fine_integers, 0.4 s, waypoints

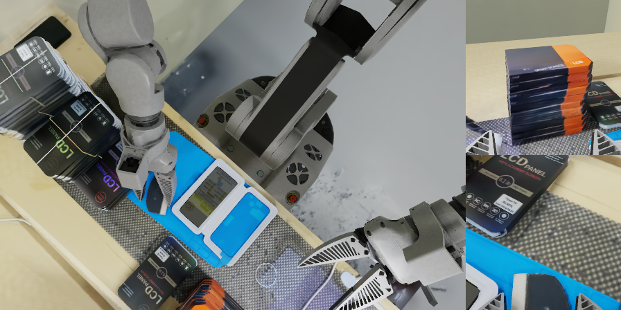R 428 -72 27, 50 29 -82, 51 -86 1, 59. L 326 284 179, 87 -24 -43, -26 -96 0, 82. Base. Camera 319 76 702, -13 -11 -99, -66 75 0
42846,-7231,2736,-27579,-7539,-8772,5862,32565,28424,17929,25149,-3339,15954,8228,0,0,0

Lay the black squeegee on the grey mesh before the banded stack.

42904,-7308,2052,-27572,-7552,-8802,5966,32561,28423,17946,25151,-3332,15978,8414,-22,-15,0
